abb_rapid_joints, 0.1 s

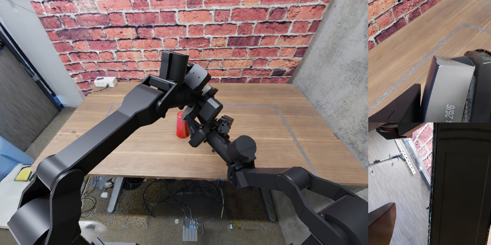R joints 24 102 41 81 -20 38, 396 -6 267, 66 67 33, 73 -49 -48, 68. L joints -31 100 100 -25 11 18, 434 -45 335, 67 -62 -41, -73 -66 -20, 34. Camera 17 12 637, 69 3 -73, 3 -100 -1
T_ROB_R: MoveAbsJ [24.4,101.7,40.8,81.3,-19.8,37.6], vmax, fine, tool0;
T_ROB_R: g_MoveTo 68.0;
T_ROB_L: MoveAbsJ [-31.0,99.6,99.8,-25.0,10.6,17.8], vmax, fine, tool0;
T_ROB_L: g_MoveTo 33.7;

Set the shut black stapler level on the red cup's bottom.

T_ROB_R: MoveAbsJ [24.3,101.4,37.4,84.2,-19.5,37.5], vmax, fine, tool0;
T_ROB_R: g_MoveTo 67.5;
T_ROB_L: g_MoveTo 0.0;
